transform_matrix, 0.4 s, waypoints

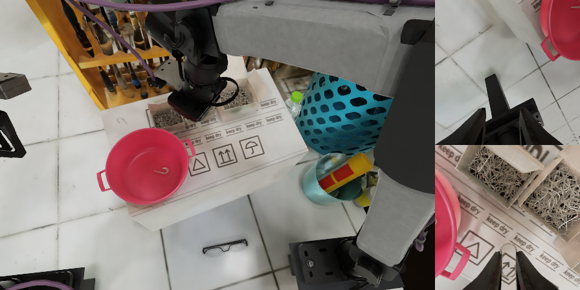R 309 -26 100, 8 11 -99, 77 -64 -1, 11. L 215 267 174, -11 -23 -97, -38 -89 26, 27. Camera 25 -19 539, 42 -10 -90, -11 -99 6
right matrix: 0.631 0.772 0.080 0.309 0.763 -0.636 0.113 -0.026 0.138 -0.011 -0.990 0.100; gripper: 0.011
left matrix: 0.919 -0.378 -0.113 0.215 -0.394 -0.889 -0.232 0.267 -0.012 0.258 -0.966 0.174; gripper: 0.027

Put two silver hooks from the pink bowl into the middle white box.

right matrix: 0.866 0.481 0.140 0.358 0.474 -0.877 0.079 -0.040 0.161 -0.002 -0.987 0.094; gripper: 0.006
left matrix: 0.919 -0.378 -0.114 0.215 -0.394 -0.889 -0.232 0.267 -0.014 0.258 -0.966 0.174; gripper: 0.028
